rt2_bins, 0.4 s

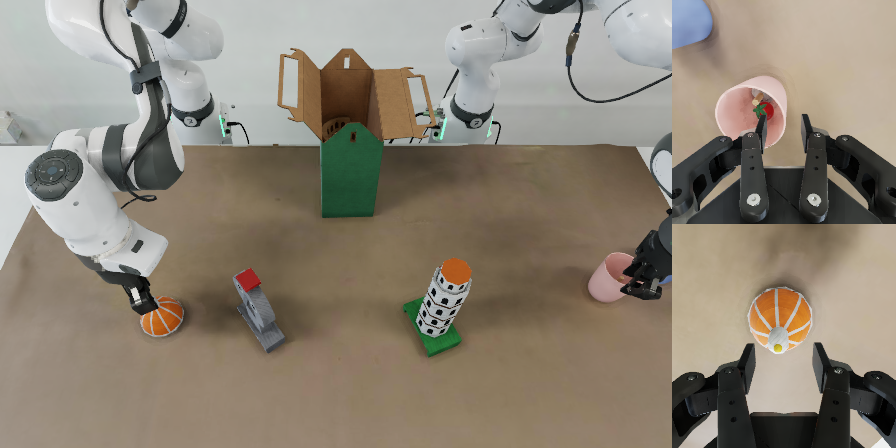R 663 -359 116, -1 1 -100, 89 46 -1, 51. L 640 561 115, -10 4 -99, 89 -44 -11, 38. Camera 1045 -31 878, -58 3 -81, 2 100 2

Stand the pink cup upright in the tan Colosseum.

0 128 128 128 128 128 128 110 127 129 119 128 128 128 143
